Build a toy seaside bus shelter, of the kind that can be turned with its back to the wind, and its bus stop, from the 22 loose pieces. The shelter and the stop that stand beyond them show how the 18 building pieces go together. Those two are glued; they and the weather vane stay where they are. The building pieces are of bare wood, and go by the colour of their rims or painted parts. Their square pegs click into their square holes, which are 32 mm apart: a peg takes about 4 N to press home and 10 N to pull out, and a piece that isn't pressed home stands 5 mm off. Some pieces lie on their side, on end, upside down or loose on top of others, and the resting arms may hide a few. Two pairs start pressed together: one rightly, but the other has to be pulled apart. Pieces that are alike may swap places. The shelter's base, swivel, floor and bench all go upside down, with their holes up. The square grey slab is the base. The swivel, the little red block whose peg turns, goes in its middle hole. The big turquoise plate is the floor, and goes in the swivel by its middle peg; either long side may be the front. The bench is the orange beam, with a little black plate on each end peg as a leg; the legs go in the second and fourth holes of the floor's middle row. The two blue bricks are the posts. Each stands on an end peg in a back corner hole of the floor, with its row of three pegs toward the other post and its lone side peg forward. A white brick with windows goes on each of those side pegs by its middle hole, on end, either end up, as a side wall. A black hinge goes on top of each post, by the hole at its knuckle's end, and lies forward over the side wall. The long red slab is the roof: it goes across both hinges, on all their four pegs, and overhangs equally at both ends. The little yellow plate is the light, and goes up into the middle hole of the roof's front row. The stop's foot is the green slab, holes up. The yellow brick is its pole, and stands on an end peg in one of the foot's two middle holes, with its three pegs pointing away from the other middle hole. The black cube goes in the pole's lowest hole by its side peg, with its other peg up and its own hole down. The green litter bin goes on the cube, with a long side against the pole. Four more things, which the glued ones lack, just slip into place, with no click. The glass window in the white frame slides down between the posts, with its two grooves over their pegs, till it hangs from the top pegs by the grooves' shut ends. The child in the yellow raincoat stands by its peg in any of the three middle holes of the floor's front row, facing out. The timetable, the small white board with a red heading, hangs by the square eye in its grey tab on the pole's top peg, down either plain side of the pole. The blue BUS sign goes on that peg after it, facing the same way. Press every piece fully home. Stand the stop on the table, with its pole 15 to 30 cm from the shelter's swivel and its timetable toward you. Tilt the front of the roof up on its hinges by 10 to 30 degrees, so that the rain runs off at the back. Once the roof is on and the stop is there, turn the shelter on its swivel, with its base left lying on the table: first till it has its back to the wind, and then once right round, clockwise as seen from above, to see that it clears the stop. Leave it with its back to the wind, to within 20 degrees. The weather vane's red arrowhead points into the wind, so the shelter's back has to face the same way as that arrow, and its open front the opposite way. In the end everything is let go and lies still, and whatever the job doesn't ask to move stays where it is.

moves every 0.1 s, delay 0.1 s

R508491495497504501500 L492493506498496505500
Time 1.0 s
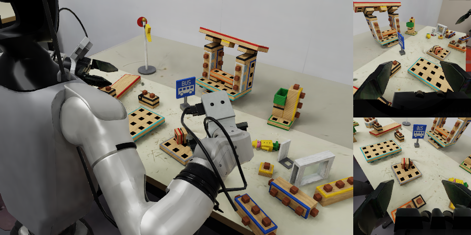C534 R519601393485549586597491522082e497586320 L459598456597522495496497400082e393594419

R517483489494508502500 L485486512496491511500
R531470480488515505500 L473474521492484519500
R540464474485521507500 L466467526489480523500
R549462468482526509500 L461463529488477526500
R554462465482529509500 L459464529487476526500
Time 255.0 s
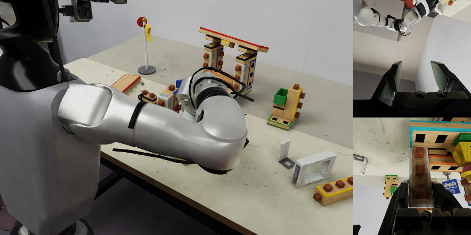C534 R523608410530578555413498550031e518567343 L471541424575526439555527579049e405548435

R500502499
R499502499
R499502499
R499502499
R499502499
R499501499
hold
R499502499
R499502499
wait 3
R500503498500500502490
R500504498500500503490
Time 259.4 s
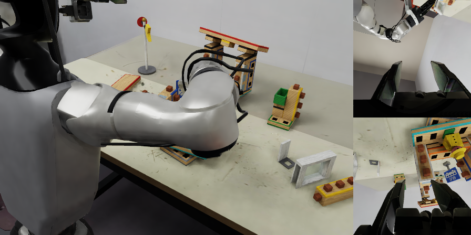C534 R523595400528577557423482561043e510549332 L471541424575526439555527579049e405548435

R527472498529537525500
R530478494528539526500
R531484492527539527500
R533488489526540527500e498506492
R534492488526540526500e502510492
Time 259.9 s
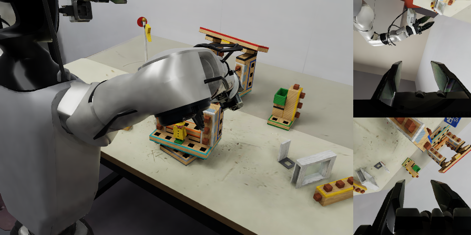C534 R534582400538561569476434571043e502538329 L471541424575526439555527579049e405548435

R534497487525540526500
R533505484523540527500
R533504485524540526500
R533508485525539526500
R534510485525540526500
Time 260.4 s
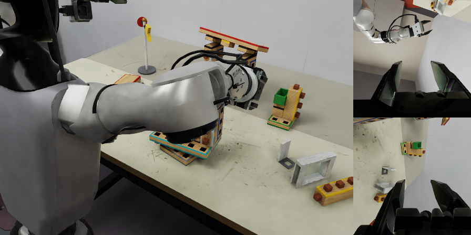C534 R545580397554552565533415541043e504542328 L471541424575526439555527579049e405548435

R534514484525540525500
R533516485525540525500
R533520484525540524500
R532524484525540525500
R532526485525539524500
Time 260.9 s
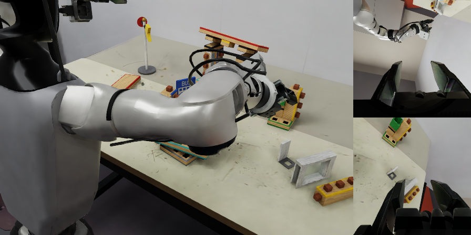C534 R559587393569555548571436470043e511550333 L471541424575526439555527579049e405548435

R532528486525539524500
R531531486525538523500
R530533485524538523500
R527532488521533519500
R524531490519529515500
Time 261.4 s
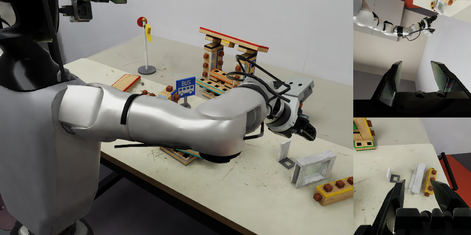C534 R570600389569565531558476422043e516558339 L471541424575526439555527579049e405548435

R522524494511518508500e504526515
R521518499505509503500e503524516
R516505499501503499500
R511498495500502497500
R505495498
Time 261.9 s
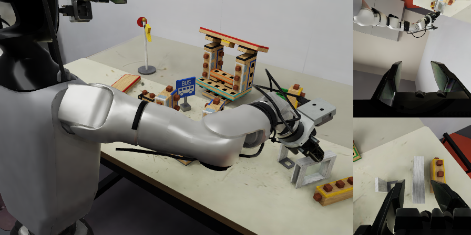C534 R578612388566571525538498407043e518569346 L471541424575526439555527579049e405548435

R503497499
R502497499
R502497499
R502498499
R502499499
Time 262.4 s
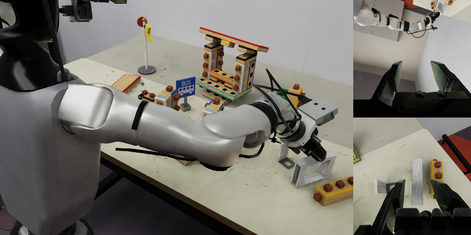C534 R579611388567570525537497407043e518569346 L471541424575526439555527579049e405548435

hold
hold
hold
R507505503
R514511506500502499500
R518517506
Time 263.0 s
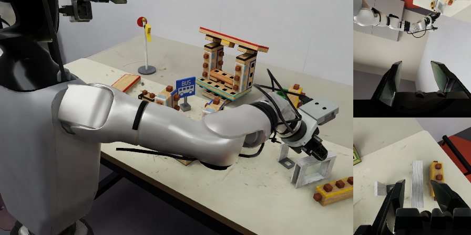C534 R580611389568569526537498407043e518570348 L471541424575526439555527579049e405548435

R519520503
R515516500
R512513496497501499500
R507507496
R503503498
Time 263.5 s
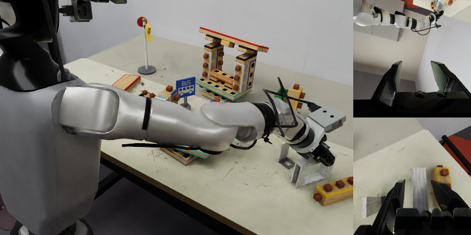C534 R587618391569569525535498406043e518573360 L471541424575526439555527579049e405548435

R501501500498499500460
R499501502499499500460
R499501501499499500471
R498501501499499500480
R499501500499500500479
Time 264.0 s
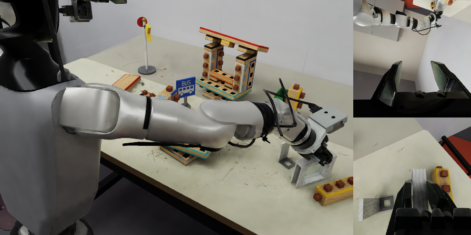C534 R587618391569568524536497407021e518573362 L471541424575526439555527579049e405548435

R500501500499500500479
hold
hold
hold
hold
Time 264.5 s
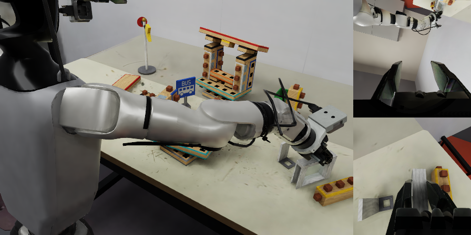C534 R587618390569568524536496407021e518573362 L471541424575526439555527579049e405548435

R499488501 L501508499494497505500
R499476500 L503516497488493509500
R489465507501492500490 L505529493477488517500
R481461513502484500490 L506537491470484523500
R464457524503471501490 L507543488464482527500
R452458531502463502490 L507545486462481528500
